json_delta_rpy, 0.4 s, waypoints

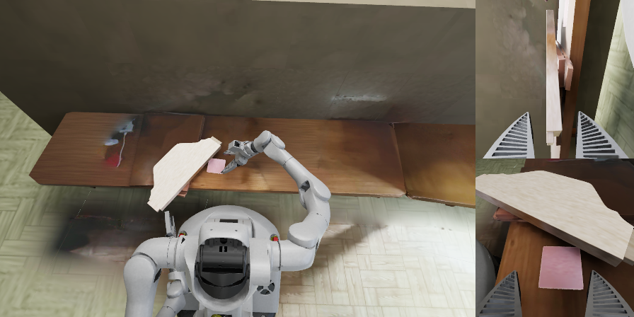R 534 38 78, 1 64 -77, 100 -5 -3, 106. L 235 303 50, 96 27 -5, -4 -6 -100, 71. Camera -99 -22 1349, 46 -1 -89, 2 -100 2

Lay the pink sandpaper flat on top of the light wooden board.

{"right": {"position": {"x": 12.4, "y": 32.5, "z": -57.6}, "rotation": {"roll": -1.6, "pitch": -1.4, "yaw": 1.9}, "grip": 0.90}, "left": {"rotation": {"roll": 0.0, "pitch": 0.1, "yaw": 0.0}, "grip": 0.60}}
